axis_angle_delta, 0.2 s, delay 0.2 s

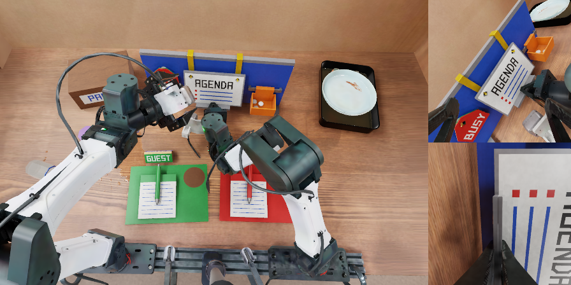R 450 5 63, 96 10 -26, 26 -2 97, 7. L 374 81 234, 70 -62 -35, -69 -48 -54, 94. Camera -47 1 799, 45 0 -89, 1 -100 1

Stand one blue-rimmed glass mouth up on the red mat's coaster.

right position: 0.0 0.0 0.0; rotation: 0.99 -0.16 0.04 0.1; gripper: 2.6
left position: 0.1 6.8 -3.7; rotation: -0.09 0.69 0.72 20.8; gripper: 9.5
